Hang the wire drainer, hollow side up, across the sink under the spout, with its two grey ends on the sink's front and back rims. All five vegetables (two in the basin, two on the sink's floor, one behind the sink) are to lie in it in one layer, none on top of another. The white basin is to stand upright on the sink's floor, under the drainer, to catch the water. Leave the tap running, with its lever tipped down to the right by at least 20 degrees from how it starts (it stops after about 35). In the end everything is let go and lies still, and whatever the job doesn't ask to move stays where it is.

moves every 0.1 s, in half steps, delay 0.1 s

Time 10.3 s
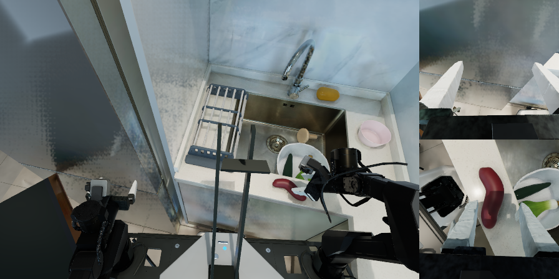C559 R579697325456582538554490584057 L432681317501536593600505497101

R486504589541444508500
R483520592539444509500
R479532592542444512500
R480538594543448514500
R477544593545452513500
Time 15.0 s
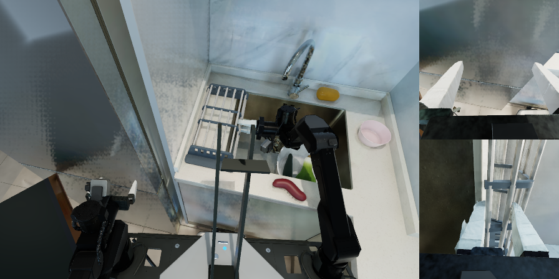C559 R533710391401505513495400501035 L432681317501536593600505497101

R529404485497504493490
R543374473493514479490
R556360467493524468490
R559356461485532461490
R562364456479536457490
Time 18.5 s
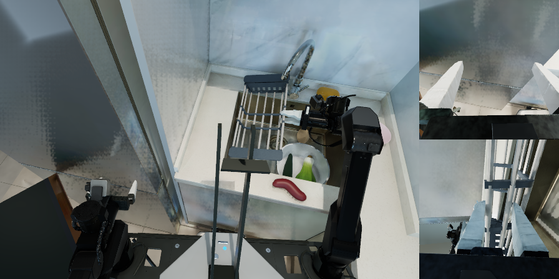C559 R575697391408520533521598500035 L432681317501536593600505497101

R494502481496498511490
R494498485501496506490
R495492493
R496488495503496503490
R497486497505496502490
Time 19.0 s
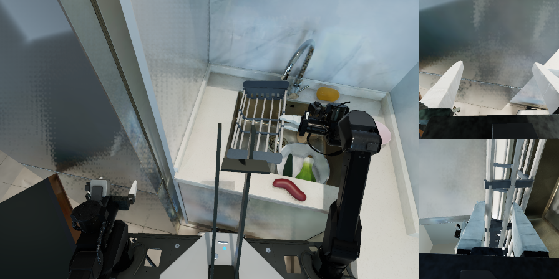C559 R574699388407517534516599495035 L432681317501536593600505497101

R497486497505496502490
R497486497
R497486497504496500490
R497488499
R498488501
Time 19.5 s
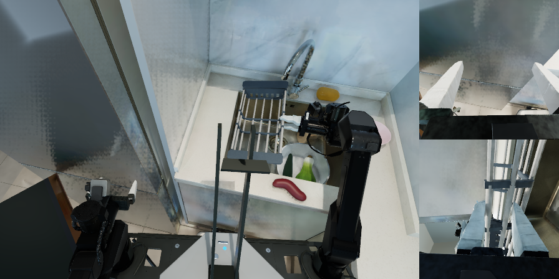C559 R574698388407516533515599496035 L432681317501536593600505497101

R498490501
R499494503
hold
hold
hold
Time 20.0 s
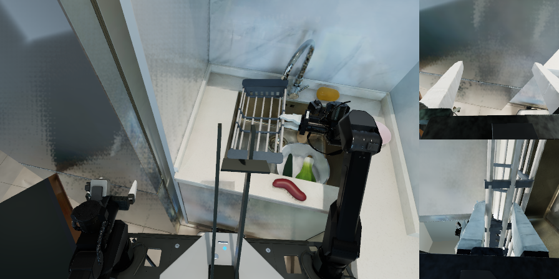C559 R574697388407516532515599497035 L432681317501536593600505497101

hold
R504510498
R507518497
R515544495
R522566495497500499490
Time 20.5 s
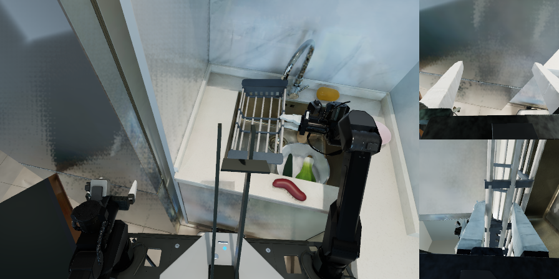C559 R574698388406515531516599500035 L432681317501536593600505497101

R519574494493502499490
R514568496491502500490
R506552499
R504544500
R503542501
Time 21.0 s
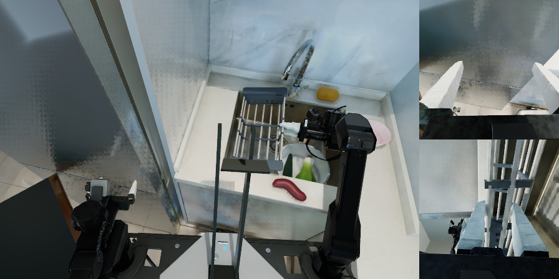C559 R577711387406516531517599498035 L432681317501536593600505497101

R502542499
R500542500
R500546500
R501550502
R502554504
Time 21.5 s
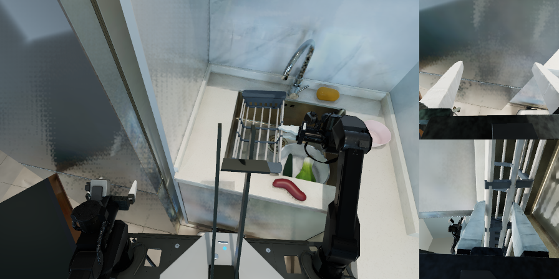C559 R576715386405514529514599497035 L432681317501536593600505497101

R502552506500506496490
R502548506500506496490
R504538505500506496490
R505530507498508494490
R507522506498508494490
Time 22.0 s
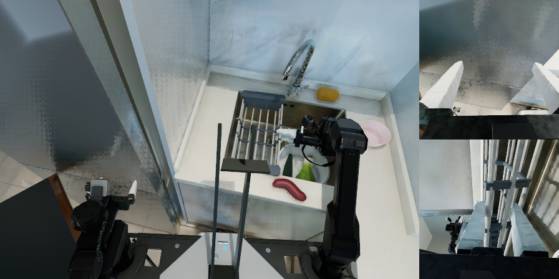C559 R576720386405514528514599498035 L432681317501536593600505497101

R507520506500506496490
R507522506500506496490
R507520506500506496490
R507516506500506496490
R503510503
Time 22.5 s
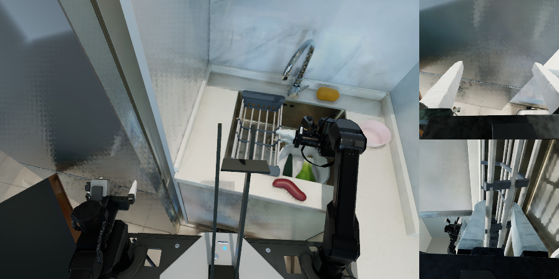C559 R575722386406515530515599497034 L432681317501536593600505497101

R503504503
hold
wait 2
R503502501500502500540
R503500501500502500540
R510498489494496502540
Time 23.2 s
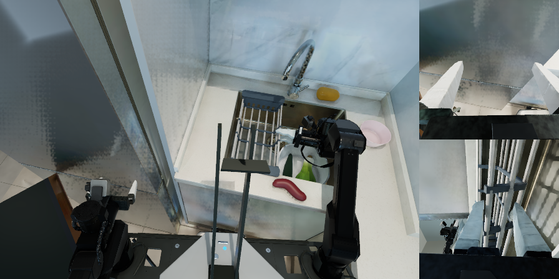C559 R577722389407517534518598501060 L432681317501536593600505497101

R515498480492494506540
R547484482496502502526
R570474481502506495513
R598454495511518471500
R614434512521526452500
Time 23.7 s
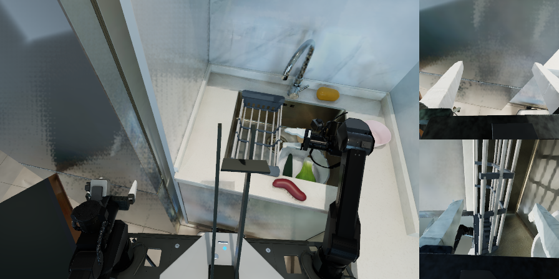C559 R590723384410524537526596500101 L432681317501536593600505497101

R610418533529528437500
R601414546535526430500
R588420551535524430500
R580426553533524431500
R574434560529528431500
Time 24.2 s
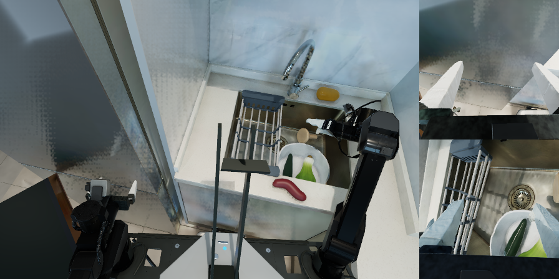C559 R617709395450556566580560509101 L432681317501536593600505497101

R573438562527530432500
R567448573523532433500
R563460586521534434500
R542486593517524453500
R523520593509514476500
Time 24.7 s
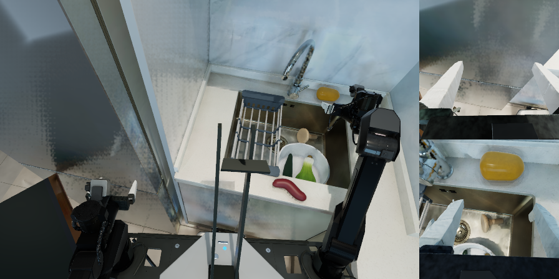C559 R639697413510554584599502486101 L432681317501536593600505497101

R509546566501504493500
R496554541
R492540517496498506500
R490520507499498507500
R488510503498498505500
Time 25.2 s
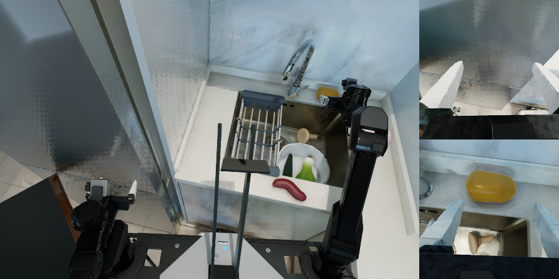C559 R642704423515553584599498484101 L432681317501536593600505497101

R488504503
R488502503
R487502501
R492502501
R494502501
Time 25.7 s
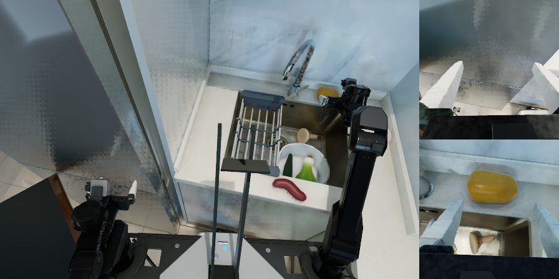C559 R641703423514553584599498484101 L432681317501536593600505497101

hold
hold
hold
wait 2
R501504506500502500500
R500508515
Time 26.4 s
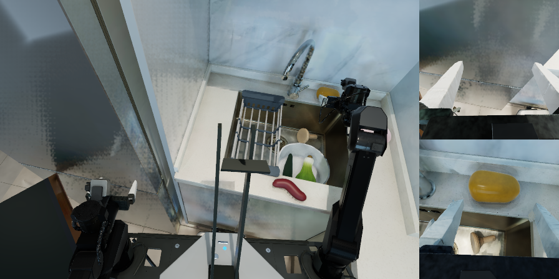C559 R640703423514553584599499484101 L432681317501536593600505497101

R501518532500504500500
R504530544
R503540542
R506544534
R508536523
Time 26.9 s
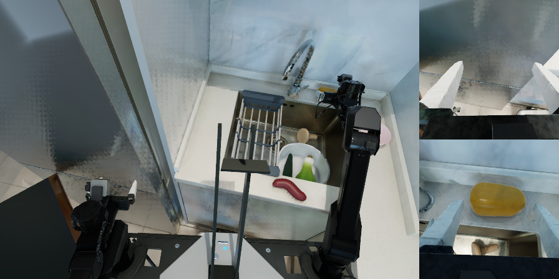C559 R640707432514552584599500483101 L432681317501536593600505497101

R506526515
R503516507
R503508503
R503506501
hold
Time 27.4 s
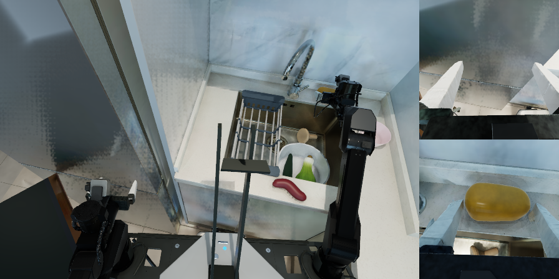C559 R641709434515553584599500483101 L432681317501536593600505497101

hold
hold
hold
hold
hold
R500500500500502500460
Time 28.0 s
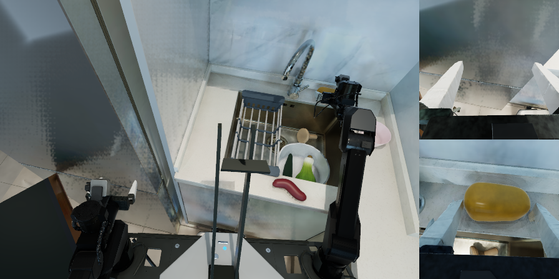C559 R641710434515553583599499483101 L432681317501536593600505497101

R500500500500502500460
R499500498500500500460
R500500500500500500460
R500498500500500500460
R500498500500500500460
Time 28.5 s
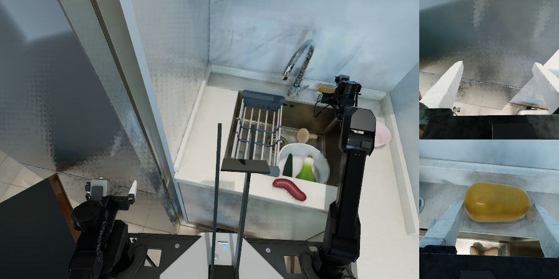C559 R641710434516553583598499482096 L432681317501536593600505497101

R499482498
R499466498
R480448480498498496490
R462428467499498494490
R421432438498496490490
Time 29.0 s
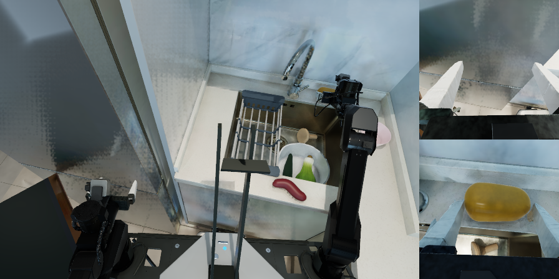C559 R638707430516557581598498482096 L432681317501536593600505497101

R391442421498492486490
R369462413498490486490
R366470418501492487490
R356482438502496490490
R346494458504500494490
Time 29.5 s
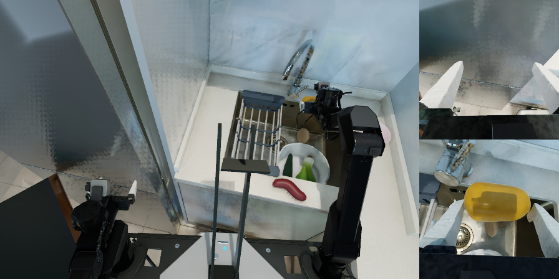C559 R611702411522558579598484485096 L432681317501536593600505497101

R340506482506502499490
R340518493503506503490
R362524508501508508490
R381530517498508510490
R423528518499508507490
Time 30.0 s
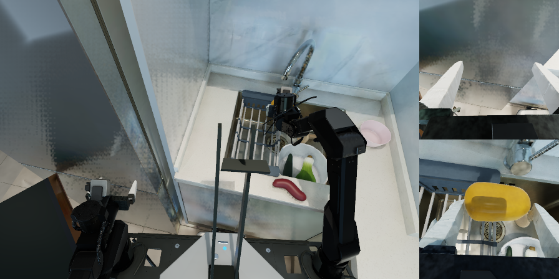C559 R578704410526555579596488476096 L432681317501536593600505497101

R450524515498506505490
R477518508
R493508503
hold
hold
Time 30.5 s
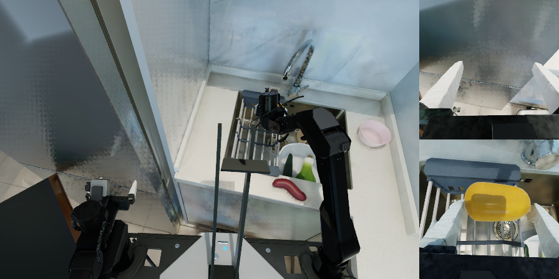C559 R572707412527557578596490474096 L432681317501536593600505497101

hold
R496504506501502502490
R490508511499504503490
R477524523496508506490
R466540532494510511490
R468560531495508509490
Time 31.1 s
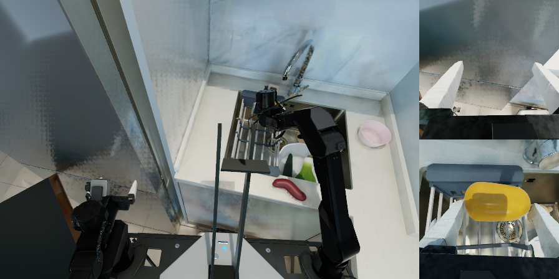C559 R569709417528559576595496468096 L432681317501536593600505497101

R476574526495506504490
R486572513494504502490
R493562503
R497544499
R500528500
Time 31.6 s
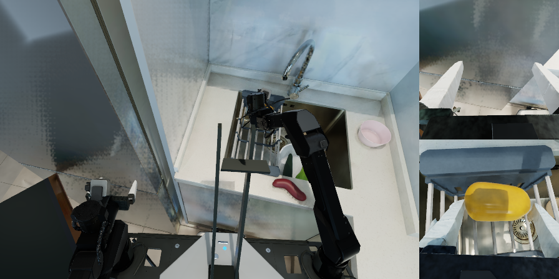C559 R565722420529561573594497465096 L432681317501536593600505497101

R500514500
R500506500
hold
hold
R502502499500500500514
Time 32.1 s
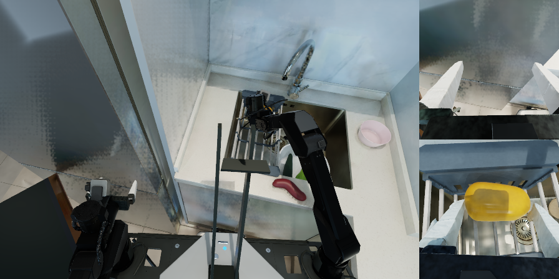C559 R565722420529561574594497465096 L432681317501536593600505497101

R502502499500500500507
R497490488500500500505
R490480478
R482452444497496499500
R475424417497492499500
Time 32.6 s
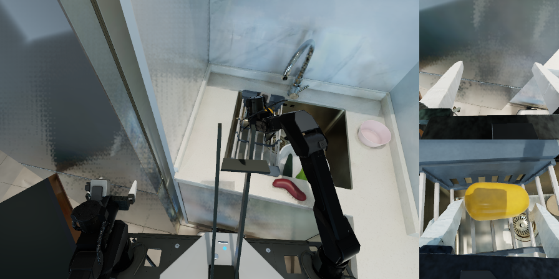C559 R565723414530563572594495466100 L432681317501536593600505497101

R483408390493480499500
R498400379489472500500
R520404369483464501500
R532408368483460501500
R542418366483458501500
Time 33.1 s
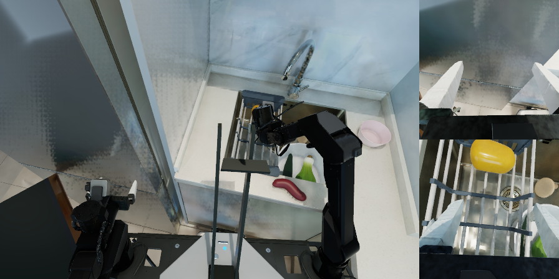C559 R564708384513573567599488493100 L432681317501536593600505497101

R548424366482456503500
R553430366483456505500
R557434366487456506500
R557440364490456507500
R558446363490458507500
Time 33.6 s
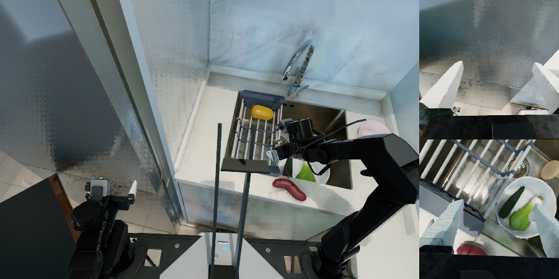C559 R574699350485586550592493538100 L432681317501536593600505497101

R556454367493462505500
R552462368497468503500
R539486389498476501500
R528504414500484500500
R509532455500490500500
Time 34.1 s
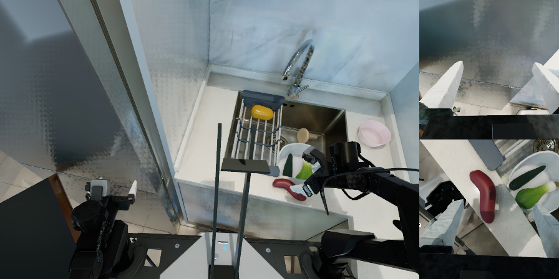C559 R583694321469588536575499566100 L432681317501536593600505497101

R497552484499498498500
R487546501
R486536502
R492518501
R495508498
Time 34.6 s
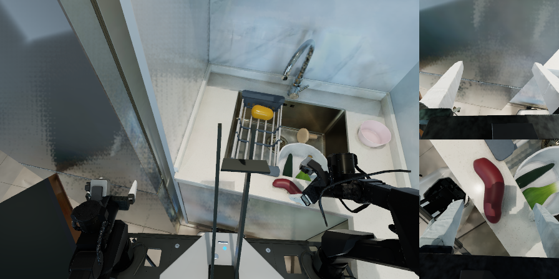C559 R582703320469588536575499566100 L432681317501536593600505497101

hold
hold
hold
hold
R496508502500500500464
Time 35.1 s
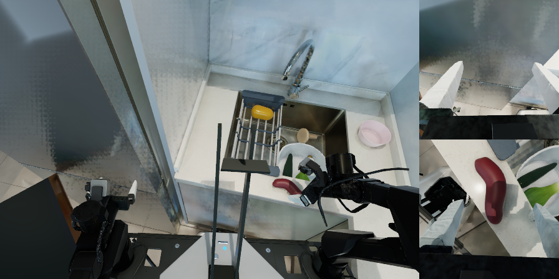C559 R582703320469588535575499566100 L432681317501536593600505497101

R494516502500502500464
R487532506498502501477
R482544508498500501495
R482548508
R485546505494498501500
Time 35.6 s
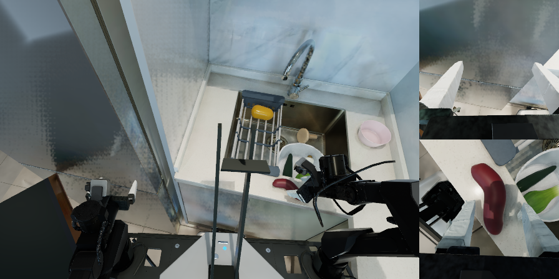C559 R579709323469587538576498565065 L432681317501536593600505497101

R490534502494498501500
R495524498
R497512497
R499506498
hold
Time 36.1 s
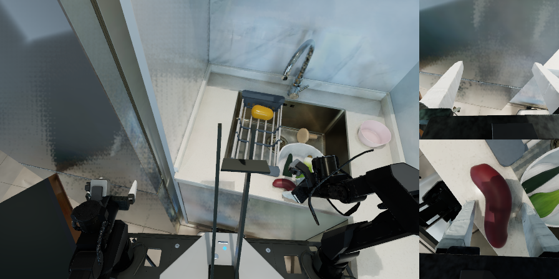C559 R578714324469588536575500566065 L432681317501536593600505497101

hold
hold
hold
R500500500499500498460
R500500500499500498460
R498500501500500500460
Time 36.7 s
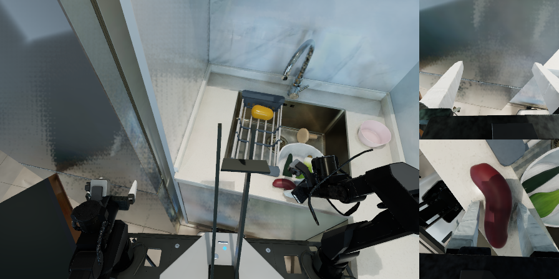C559 R578714324469588536575500566038 L432681317501536593600505497101

R499500498500500500464
R500500500500500500464
R498500501500500500464
R500486500
R499474498
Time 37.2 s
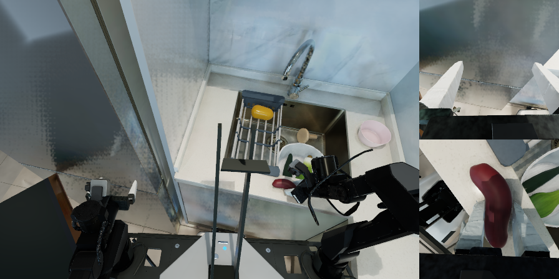C559 R577714323469589534575500566037 L432681317501536593600505497101

R493456529500506500490
R485442565503512501490
R471456613500520500490
R460480639496528500490
R452510651492530497490
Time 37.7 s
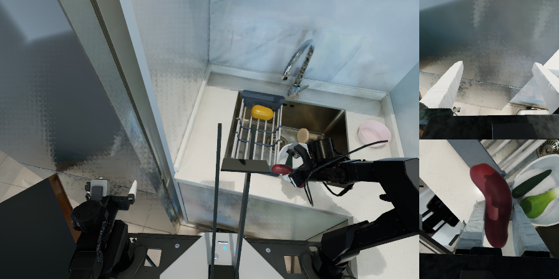C559 R574703341475589539585501553037 L432681317501536593600505497101

R453530649489530496490
R453542647492530497490
R453548647494530496490
R456550626494526496490
R462550608497520497490
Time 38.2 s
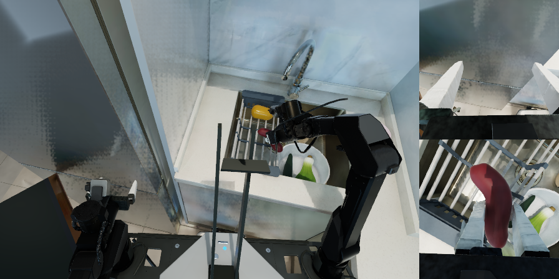C559 R564707377487590542596501527037 L432681317501536593600505497101

R474542570497514497490
R482532545497510499490
R490522517
R497508508
hold
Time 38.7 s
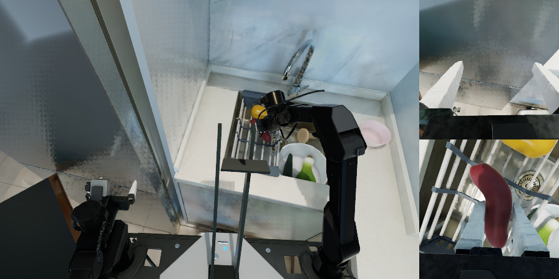C559 R560713387491591541598501519037 L432681317501536593600505497101

hold
R501496502
R501496502
R501496502
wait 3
R497502512502502499490
R492506523502504499490
R482518549504510498490
R476532565504514498490
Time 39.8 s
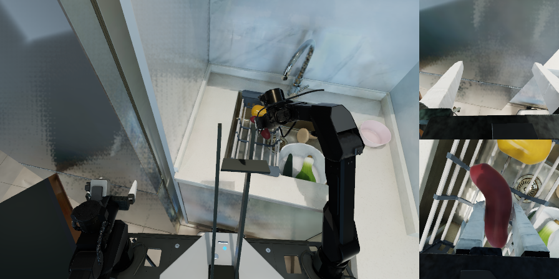C559 R559712393493589544599500515037 L432681317501536593600505497101

R472554571503514501490
R471574565502512499490
R481582541499508498490
R487580516
R494562502
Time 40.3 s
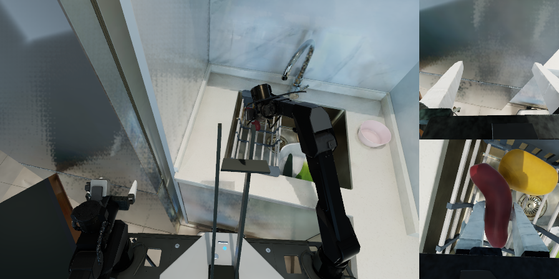C559 R554723406497588548600500506037 L432681317501536593600505497101

R500542500
R500520500
R502508499
R502504499
hold
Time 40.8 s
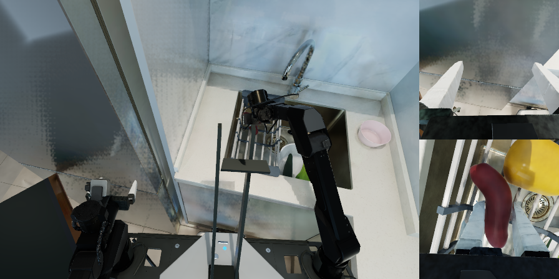C559 R553727406497588548600500506037 L432681317501536593600505497101

hold
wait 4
R500500500500500500514
R500500500500500500513
R501486493500500500510
R500470485
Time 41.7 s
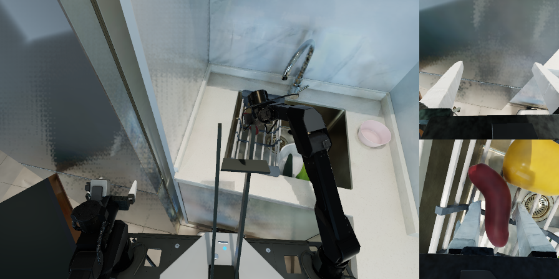C559 R554728405498588547600500506048 L432681317501536593600505497101

R507434462
R514400446502502504500
R542392427500506509500
R571400417497510514500
R603434410494516516500
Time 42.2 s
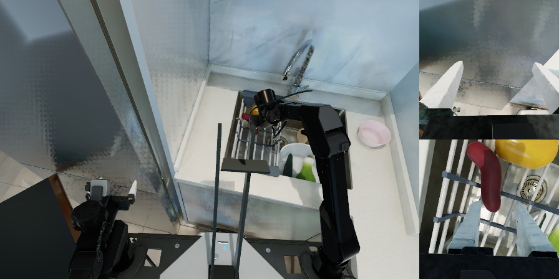C559 R561714390495591542600504504048 L432681317501536593600505497101

R621460413492520517500
R626494413489522516500
R624518414490522511500
R603560420486520504500
R586592426485520500500
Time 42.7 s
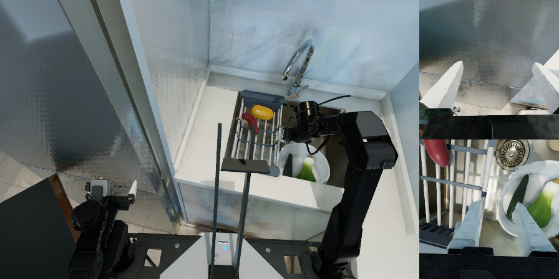C559 R589717370491593535598514486048 L432681317501536593600505497101

R559626440483516496500
R542648447482514495500
R523642468485508496500
R511630480486504497500
R503594492489502500500
